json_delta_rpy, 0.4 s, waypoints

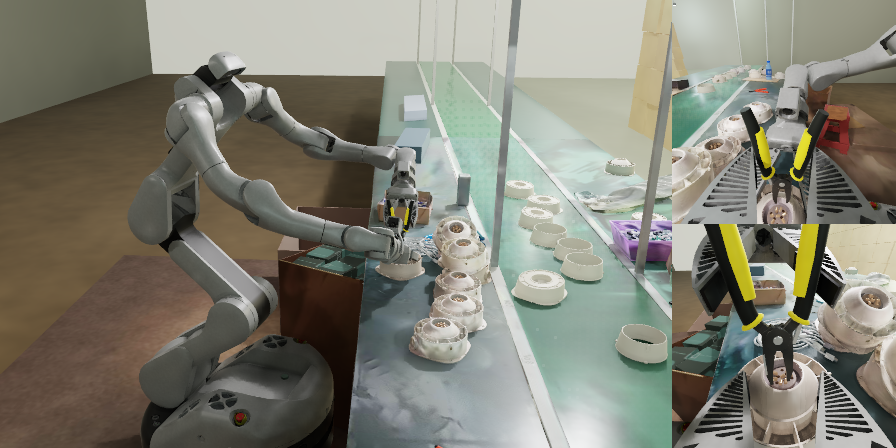R 547 113 53, -3 89 -46, 100 3 -2, 92. L 541 103 167, 18 -92 -34, -98 -19 1, 74. Camera 970 -1673 824, -32 88 -34, 94 34 0

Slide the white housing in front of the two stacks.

{"right": {"position": {"x": 0.2, "y": 2.2, "z": -0.3}, "rotation": {"roll": -0.1, "pitch": -0.6, "yaw": 0.2}, "grip": 0.58}, "left": {"position": {"x": 2.7, "y": 5.0, "z": 4.0}, "rotation": {"roll": 0.4, "pitch": -0.5, "yaw": 1.0}, "grip": 0.60}}
